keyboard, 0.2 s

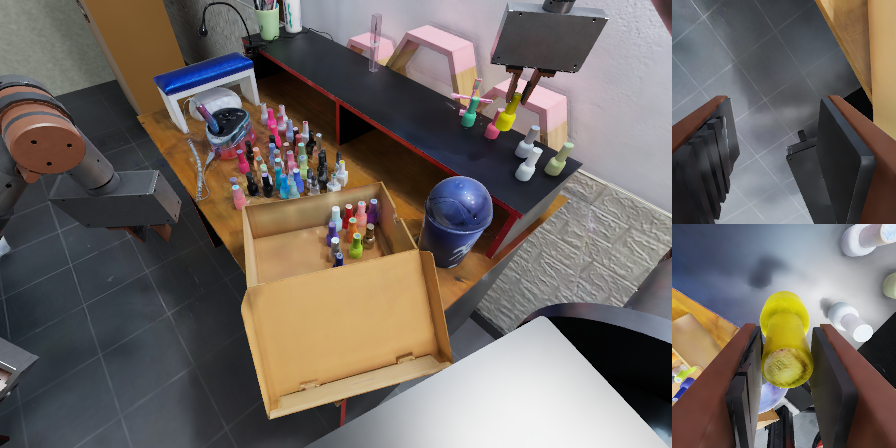R 353 316 594, 1 100 1, 96 -1 -28, 19. L -334 455 364, -1 98 17, 100 0 7, 33. Base. Head -25 50. Camera 659, 0 76 64, 100 0 0

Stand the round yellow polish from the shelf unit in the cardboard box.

R> a46 f3 s28 q6 x11 L> x1
